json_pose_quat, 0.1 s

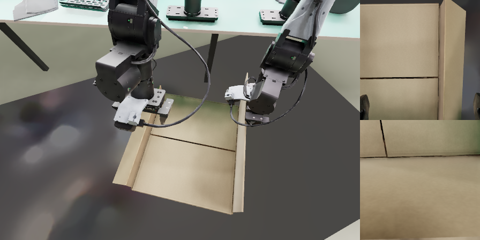R -353 -60 -112, -1 -9 -100, 99 -12 0, 97. L -458 277 -29, -29 3 -96, 11 99 0, 98. Camera -664 152 378, 46 6 -88, 10 -99 -1
{"right": {"position": [-0.353, -0.060, -0.112], "rotation": [0.028, 0.749, 0.661, -0.033], "gripper": 0.097}, "left": {"position": [-0.458, 0.277, -0.029], "rotation": [0.145, -0.054, -0.988, -0.008], "gripper": 0.098}}

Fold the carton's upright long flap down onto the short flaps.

{"right": {"position": [-0.350, -0.014, -0.135], "rotation": [0.015, 0.741, 0.671, -0.014], "gripper": 0.098}}
